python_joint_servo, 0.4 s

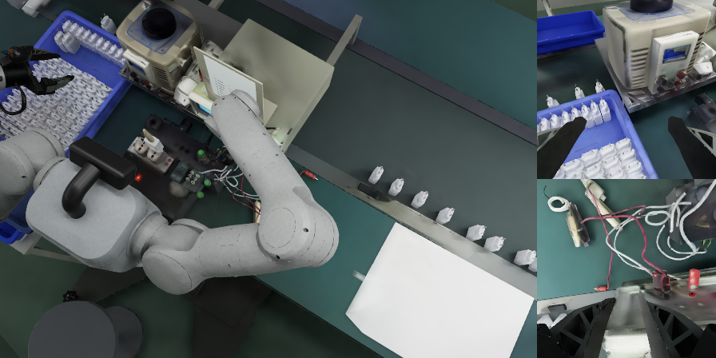R joints -124 48 130 -127 15 -14 70, 315 -179 255, 9 -15 -98, 23 96 -13, 29. L joints 133 -64 -166 -130 -17 49 -80, 257 399 283, 74 -31 -60, -39 -92 -1, 82. Camera 16 -393 1364, 23 13 -96, 51 -86 0
right.servo_j([-2.157, 0.839, 2.266, -2.211, 0.261, -0.242, 1.220])
right.gripper.move(0.029)
left.servo_j([2.321, -1.112, -2.890, -2.261, -0.292, 0.855, -1.390])
left.gripper.move(0.082)

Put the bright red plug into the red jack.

right.servo_j([-1.867, 0.499, 2.068, -2.230, 0.301, -0.300, 1.334])
right.gripper.move(0.030)
